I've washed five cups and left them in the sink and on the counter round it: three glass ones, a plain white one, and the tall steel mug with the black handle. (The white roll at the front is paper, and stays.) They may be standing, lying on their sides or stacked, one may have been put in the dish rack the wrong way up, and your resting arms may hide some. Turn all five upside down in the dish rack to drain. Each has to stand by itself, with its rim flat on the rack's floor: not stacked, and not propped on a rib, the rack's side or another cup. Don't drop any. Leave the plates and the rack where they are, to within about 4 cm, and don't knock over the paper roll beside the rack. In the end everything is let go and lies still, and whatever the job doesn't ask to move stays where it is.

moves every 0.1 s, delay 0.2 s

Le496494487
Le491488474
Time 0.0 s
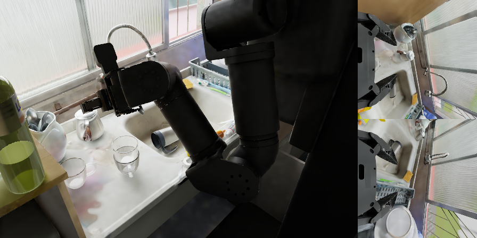C536 R559614547427558536546502589095e639605459 L445614433459557571586498551095e535605353

L498501495e490484469
L498502494e490482469
L498503494e490480470
L498503494e490479471
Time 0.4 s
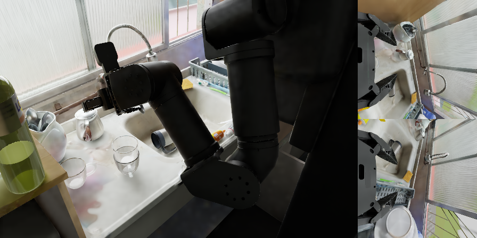C536 R559614547427558536546502589095e639605459 L446613434459556572586497551095e532600345

L494501492e487475468
L492501491497498502500e485471467
L493501492498498502500e485468467
L496500495e484465467
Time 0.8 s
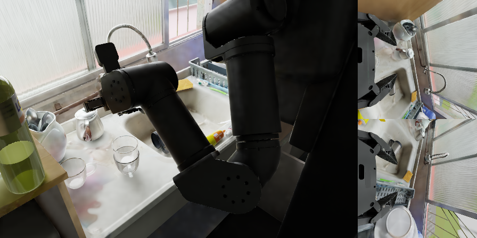C536 R559614547427558536546502589095e639605459 L447614435460556573587497550095e528593335

L497501496e482463469
L497500498e484470477
hold
L499498501
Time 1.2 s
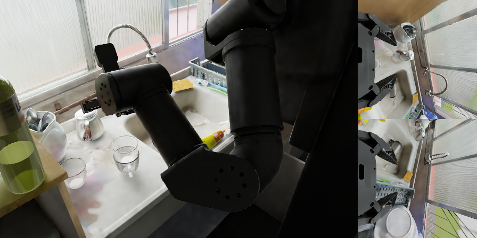C536 R559614547427558536546502589095e639605459 L445615433459557572586499550095e524585326

L499498501
hold
Re513495505
Re526489511
